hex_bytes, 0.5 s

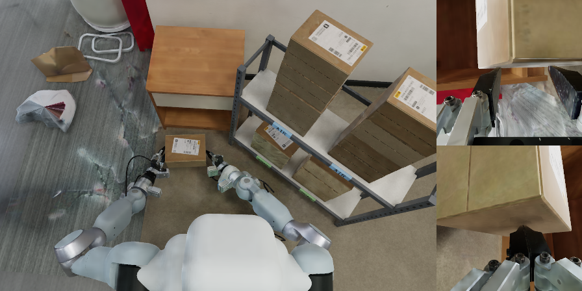R -42 1381 471, -60 37 71, -2 -89 45, 0. L -247 1379 472, 34 32 88, 0 94 -34, 47. Camera 1519, 1 94 34, 100 -1 0

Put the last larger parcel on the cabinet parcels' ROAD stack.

6FEB872736314357CFFFFCCB37B7E77B2AB989F8B3
